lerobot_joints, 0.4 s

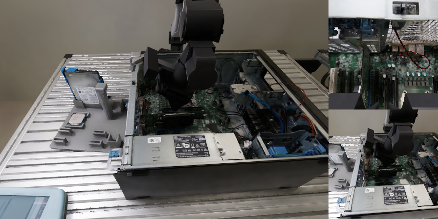R joints 24 126 110 -74 26 86, 401 141 87, 18 -40 -90, -89 -46 3, 17. Camera 747 245 451, -64 -26 -73, -39 92 2
{"j1.pos": 24.2, "j2.pos": 126.3, "j3.pos": 110.0, "j4.pos": -74.1, "j5.pos": 26.2, "j6.pos": 86.2, "grip.pos": 23}

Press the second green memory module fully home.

{"j1.pos": 22.0, "j2.pos": 124.6, "j3.pos": 106.7, "j4.pos": -70.8, "j5.pos": 26.7, "j6.pos": 83.8, "grip.pos": 23}
